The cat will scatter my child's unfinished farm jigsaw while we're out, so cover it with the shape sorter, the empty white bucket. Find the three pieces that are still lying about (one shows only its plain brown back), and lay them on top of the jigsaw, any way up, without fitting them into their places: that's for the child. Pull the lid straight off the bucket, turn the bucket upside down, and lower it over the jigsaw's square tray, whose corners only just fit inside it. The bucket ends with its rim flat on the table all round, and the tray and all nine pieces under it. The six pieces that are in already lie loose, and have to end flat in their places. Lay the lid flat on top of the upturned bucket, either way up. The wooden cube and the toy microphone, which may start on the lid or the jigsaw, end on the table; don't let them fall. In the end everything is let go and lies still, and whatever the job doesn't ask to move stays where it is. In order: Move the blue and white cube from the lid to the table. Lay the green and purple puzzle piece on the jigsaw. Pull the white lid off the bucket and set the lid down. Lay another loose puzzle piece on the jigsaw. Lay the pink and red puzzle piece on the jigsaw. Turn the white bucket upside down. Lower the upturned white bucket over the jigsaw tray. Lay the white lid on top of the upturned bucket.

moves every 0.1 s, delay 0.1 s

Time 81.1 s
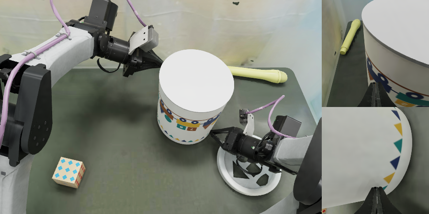C560 R552670334434550556565575509000 L515638365594535500500500400000

R496501502 L515488484499503499500
R497501501 L513484484
R497500500 L510482486
R497499499502499500500 L511480484
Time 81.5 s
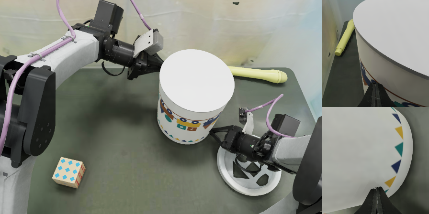C560 R552670335435551557565575508000 L517639363594535498499498400000

R497499499 L513479482501503498500
R497499499 L513478482501504498500
R497498498 L513478482501505497500
R498498498503499500500 L513478482502505497500
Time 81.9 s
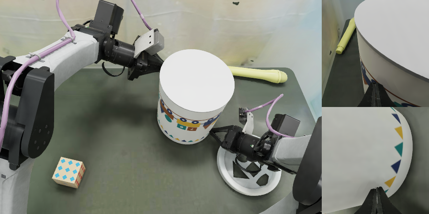C560 R552670335435551557565575508000 L517639363593537500501497400000

R499499498 L511479485502504497500
R500500498502499500500 L509479487503503498500
R500499498 L508480487503503498500
R500499498 L508480487503504498500
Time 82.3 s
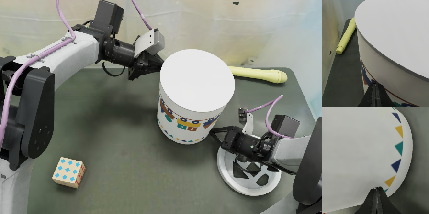C560 R552670335435551557566575508000 L518639363593537500502497400000

R499499498 L509480486503504498500
R499499498 L509479486503504497500
R499499498 L509479487503504497500
R499499498 L509480486503504498500
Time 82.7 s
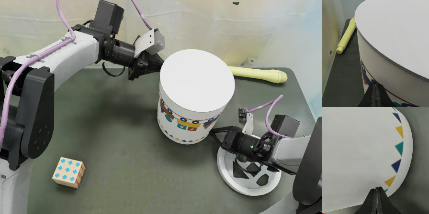C560 R552670335435551557566575509000 L518639363593537501502497400000

R498499498 L508480487503504497500
R498499498 L507483489502504497500
R498499499 L504489492500503497500
R498498499 L501497496
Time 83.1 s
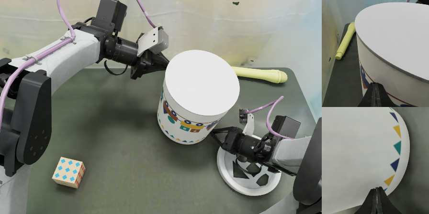C560 R552670335435551557566575509000 L520634361593536500500500400000

R498498500 L499501498
R498499500 L499502498
R498499500 L500502498
R498499500 L499502499
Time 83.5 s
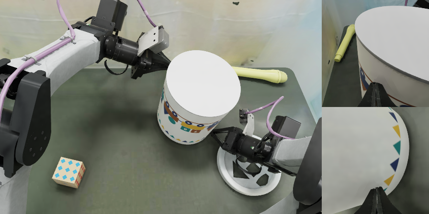C560 R552670335435550557566575509000 L520633360594535499499500400000

R498499500 L499503500
R498499500 L499503501
R498499500 L499504501
R498499500 L499503501
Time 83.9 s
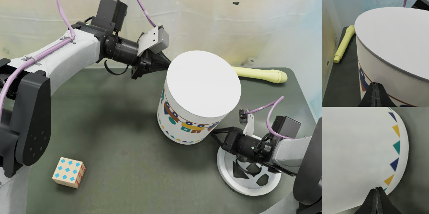C560 R552670335435550557566575509000 L520633360594534498498500400000

R498499500 L499503501
R498499500 L499503501
R495495502502498501500 L502502499499501500500
R491492504503497502500 L506501498498503499500
R490492505503497502500 L506501500498503499500
R490492506503498502500 L506501503
R492493505503499501500 L506504503
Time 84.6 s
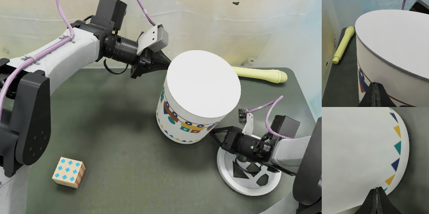C560 R551669335434549557566575511000 L520631360594533497497499400000

R495494504 L506507502
R496495504 L505509500
R497495504 L505509500
R497497503500500500500 L501512504499500502500
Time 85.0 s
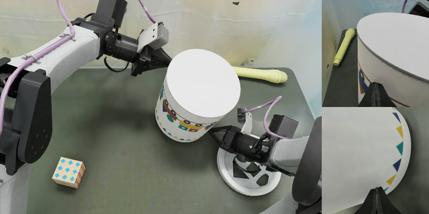C560 R551669335434549557565575511000 L520631360594533497497499400000

R498498503 L498515508
R497498503 L495517509
R497498504 L494519508
R498500504499501499500 L492520509499499502500
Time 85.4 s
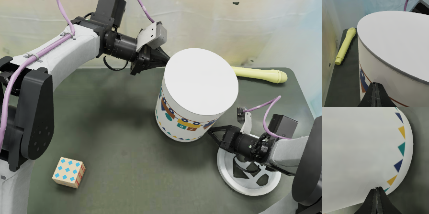C560 R550669336434548557565575512000 L519632362595532497497499400000

R499501503498502499500 L492519510500499502500
R500502503498502499500 L495516508
R504503499497502499500 L495512507
R507503496497502499500 L495509507500500502500
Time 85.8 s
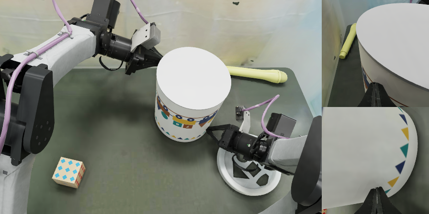C560 R549669336433548557565575512000 L516636366594533499498500400000

R510503494497502498500 L494507507
R514504495498503497500 L492506508
R516505496498504496500 L491505509
R518504497498504495500 L490504510500498501500
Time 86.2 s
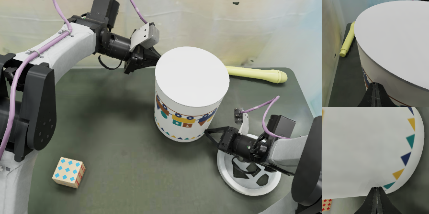C560 R548669334431547555562577513000 L515637367594534497497499400000

R517504497498504495500 L489504512501498502500
R516503499499504495500 L488504512501497502500
R514502501499504495500 L490504511501497502500
R513502503499504495500 L490506510501497503500
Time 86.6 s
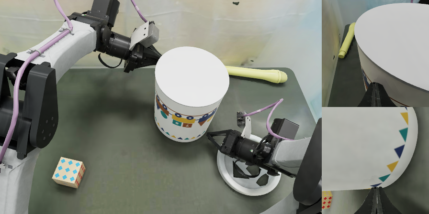C560 R550669332431547555562578512000 L515636367594533495496498400000

R513502504499504495500 L490507510501497503500
R513502504500504495500 L490507510501496503500
R513501504500504495500 L490507510502496503500
R512501504500504495500 L491507510502496503500
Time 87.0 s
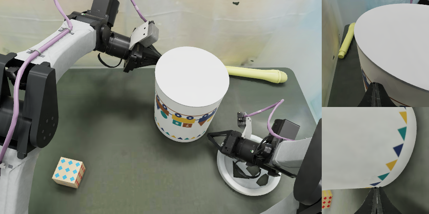C560 R550669332431547555562578511000 L515636367594533495495498400000

R509501504500503495500 L492507509502497503500
R507502503499502496500 L495507507502497503500
R504503502499501497500 L498506506501498502500
R502502501 L500502504
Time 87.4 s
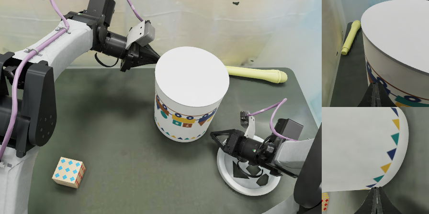C560 R552669333434549557565575510000 L513637368594534497498499400000

R501502500 L500501502
hold
hold
hold
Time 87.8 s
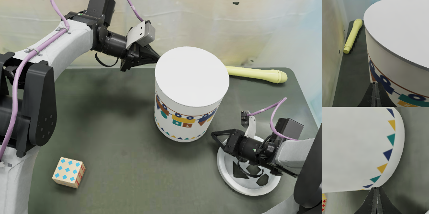C560 R553670333435551557566575509000 L513638369594535499499500400000

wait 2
R499489493501500499540 L489496499497496503540
R499479486502500497540 L478492499494492506540
R494468478504499495526 L472488494492488508540
R488467471504499494500 L470482487492486509521
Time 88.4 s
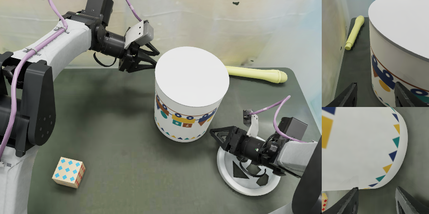C560 R554665332437550559568572512040 L510639370593538501503497400043

R482473466501498495500 L474474482493486509514
R480480461499498493500 L475468479494484509500
R481485458497499491500 L472470477493482510500
R483494462496499492500 L475478480494484508500
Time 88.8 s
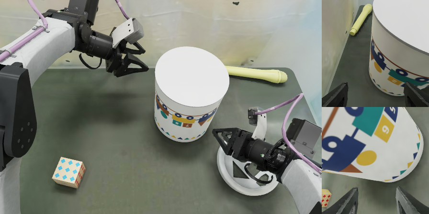C560 R551651325442551563575563519040 L502635365588547510518489402059

R493506469491498489500 L472478480495483509500
R502518475487497486500 L470480477494481509500
R504518481487497488500 L476483480495485507500
R508515485491495485500 L475480478495483507500
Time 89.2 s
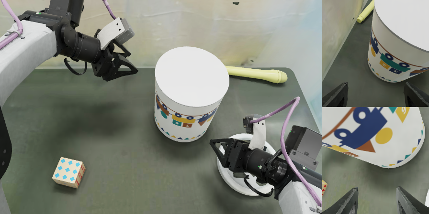C560 R549650317447560560582554518040 L494631359580556521534485407059

R511513487493494482500 L472480475495481508500
R509511490494494485500 L476487475494484507500
R509512489495494483500 L473483473495483508500
R509514487496494481500 L471484471494481508500
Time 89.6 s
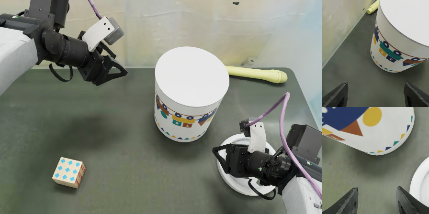C560 R551653313455571554589543519040 L487626353572562531550484415059

R508511489497495484500 L476490473494484507500
R510512490497495483500 L474488471494482507500
R512516489495495482500 L472488469493481508500
R510515490496496484500 L474492470493483507500
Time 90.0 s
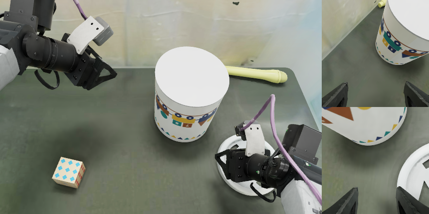C560 R554656311464579549593528523040 L480622347562568539564485424059

R512516490496496483500 L471490468493481508500
R513518489495495481500 L469491465493480508500
R510518489494496484500 L474495469493483507500
R510522490495496485500 L472493467493482508500
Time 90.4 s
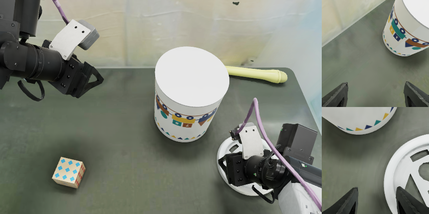C560 R557659309476586545595513527040 L473618339550574545576486437059

R511525490496497486500 L471494465492481508500
R509523492497497488500 L473496468493483508500
R507515496499498492500 L471493464493481508500
R505507500500499495500 L469493461493479509500
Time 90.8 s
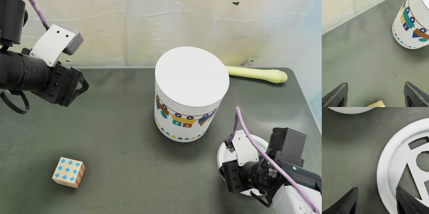C560 R559665306484590540595503530040 L466615332538579548586488451059

R503505501 L473495467494482507500
R501505500 L473494467495483507500
R500505499 L474494469495484507500
R500505499 L474494470495484507500
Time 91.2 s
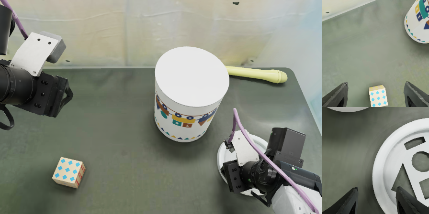C560 R560665306487591540595500531040 L459614323525584548594492466059

R499505499 L478492474496486506500
R499504499 L481491477498488505500
R499502499 L483491480499490505500
L485491481499491505500
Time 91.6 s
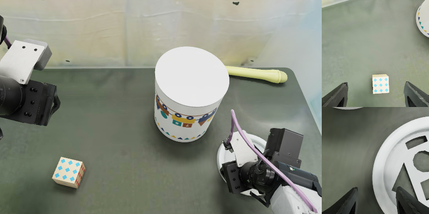C560 R560666306487591540595499532040 L454613318516587546597495477059

L487491483500492504500
L488491485500493504500
L489491485501493504500
L489491486501494504500
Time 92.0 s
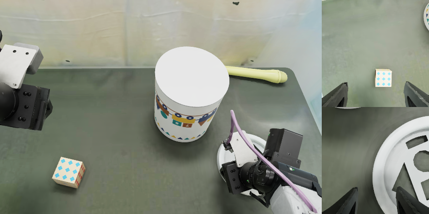C560 R560666306487591540595499532040 L451613314510589545599497484059

L489491486501494503500
L492491489502496503500
L493492491502497502500
L494493493502498502500
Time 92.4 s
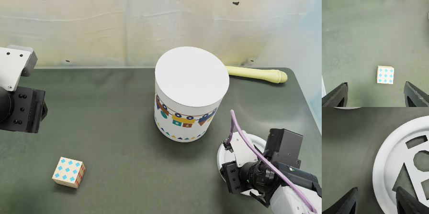C560 R560666306487591540595500531040 L450612313507589544599498488059

L495493494502498502500
L496492494502498502500
L496492494503498502500
L497493495502499502500
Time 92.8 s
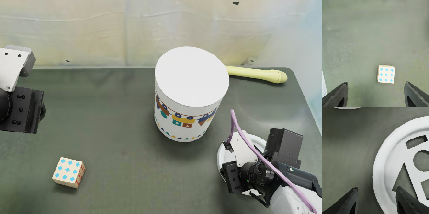C560 R560666306487591540595500531040 L449611312506589545599499489059

L498496496
L499499498
hold
hold
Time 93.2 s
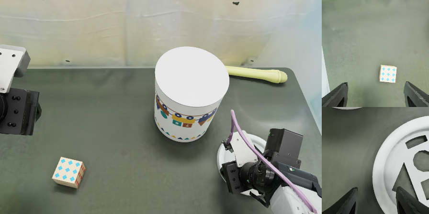C560 R560666306487591540595500531040 L448610311504588546600501490059

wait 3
R500508502
R499514503
R499517505
R501511507
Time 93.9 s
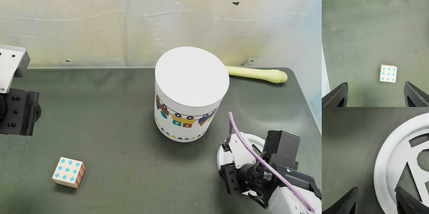C560 R559669305487591539595500531040 L448610311504589546600501490059

R502507509503501499500
R503505510504501498500
R502507509503501499500
R502507507
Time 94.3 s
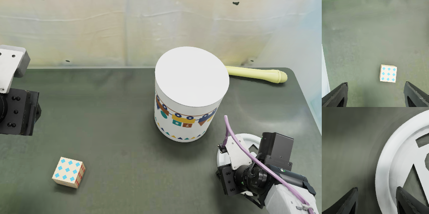C560 R559672306486591538595501531040 L448610311504589546600501490059

R502507507
R502507508
R502506507
R502503506502501499495
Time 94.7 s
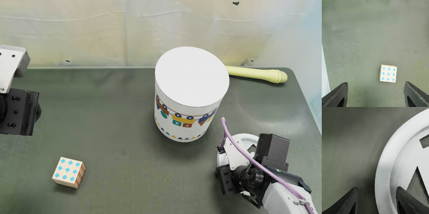C560 R559675306486591538595501531040 L448610311504589546600501490059

R503500506502501498495
R502499505502500499492
R502500504502500499492
R502500503501500499492
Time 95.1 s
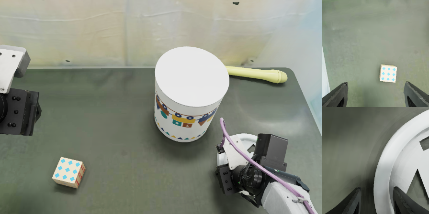C560 R559676307487591539595500531032 L448610311504589546600501490059

R502500502501500499492
R502500502500500499492
R501500501500500500492
R500500500500500500492
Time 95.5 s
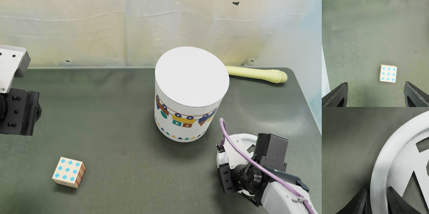C560 R559676308488591540595499531020 L448610311504589546600501490059

R500499500500500500492
R500499500500500500493
R500499500500500500495
R500499500500500500495
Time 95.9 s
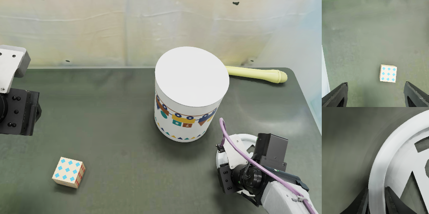C560 R559676308488591540595499531017 L448610311504589546600501490059

R500499500500500500506
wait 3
R500486501
R500473501
R499451504
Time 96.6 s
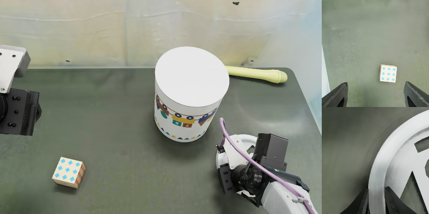C560 R559675307488591540595500531017 L448610311504589546599501490059

R497436505501501499500
R494430499500502500500
R492432492498504500500
R491436487496505500500
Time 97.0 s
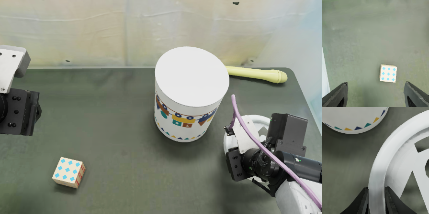C560 R559653312489588546595495531017 L448610311504589546600501490059

R491437487495505500500
R489436491496506500500
R488435495496506500500
R480441505495505500500
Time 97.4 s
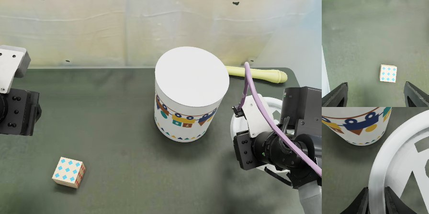C560 R555629311490587548595494530017 L448610311504589546599501490059

R475447513495505500500
R473465520494505500500
R474477522495506500500
R476484524497507500500
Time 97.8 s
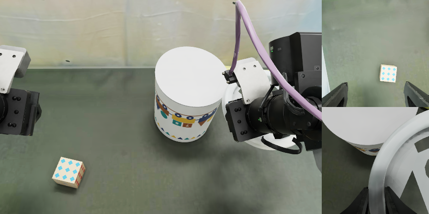C560 R544612317488589544595497532017 L448610311504589546599501490059

R483486519499506500500
R481489523500505500500
R478493526500504500500
R470494531
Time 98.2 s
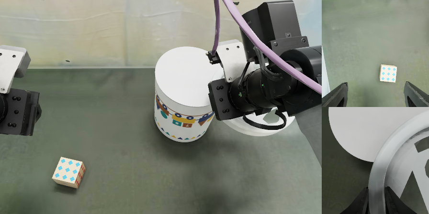C560 R537609323489591541595498531017 L448610311504589546599501490059

R477496526
R476496527502503500500
R474496529503503501500
R467496535503501501500
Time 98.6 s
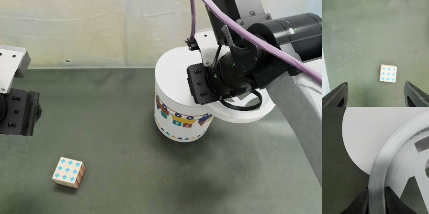C560 R528609329488592538595499531017 L448610311504589546599501490059

R475498528503502501500
R474501529503502501500
R473501529504502501500
R469502532504501501500
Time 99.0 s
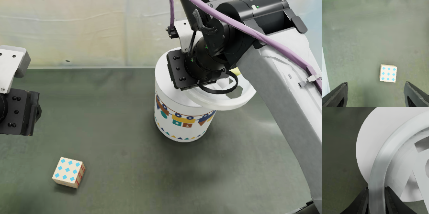C560 R520610336488592536595500532017 L448610311504589546599501490059

R474503528504501501500
R482508522504502501500
R489510517505502501500
R491512515505502501500
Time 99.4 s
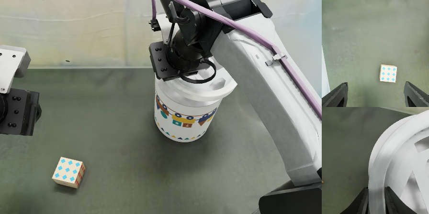C560 R513613342487592536595501532017 L448610311504589546599501490059

R493514513504502500500
R494511511504502500500
R495509510504501500500
R496510509504501500500
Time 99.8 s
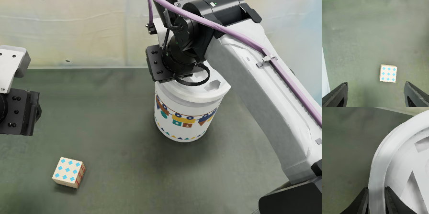C560 R511617344487592537595501532017 L448610311504589546599501490059

R497509508504501500500
R497507508504501500500
R497505508504501500500
R498502507504501501500
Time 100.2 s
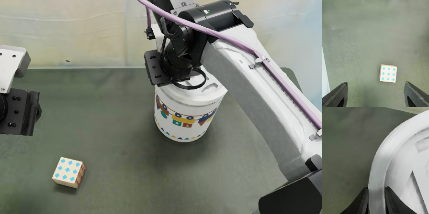C560 R511621344487592537595500532017 L448610311504589546599501490059

R498501505504501501500
R499500504503501501500
R499499503
R499499503
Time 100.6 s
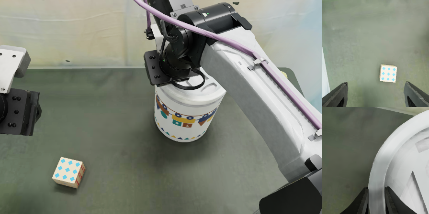C560 R511622345487592538595500532017 L448610311504589546599501490059

R499499503
R499499503
R499498502
R499498502
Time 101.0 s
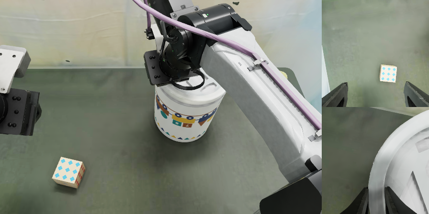C560 R511622345487591539595500531017 L448610311504589546599501490059

R499499502
R499499501
R499499501
hold
